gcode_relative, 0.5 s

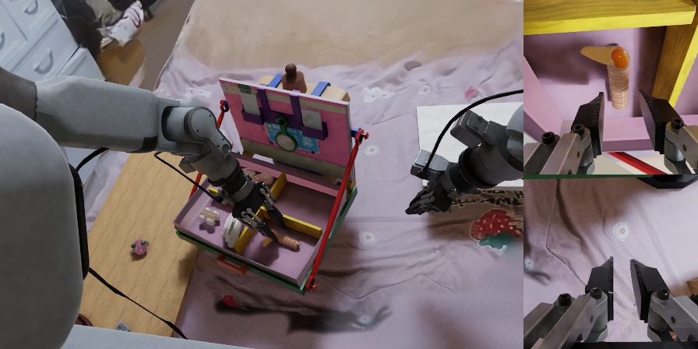R 480 -249 186, 17 48 -86, 94 -35 0, 17. L 432 12 153, -17 -46 -87, 94 -34 -1, 28. Camera 1 -193 860, 61 29 -74, 19 -96 -22

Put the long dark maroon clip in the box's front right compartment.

T1 G91 G1 X0.0 Y0.0 Z0.0 A0.0 B0.0 C0.0 S17.6
T2 G91 G1 X-24.3 Y57.1 Z46.0 A8.8 B-2.8 C1.2 S33.3
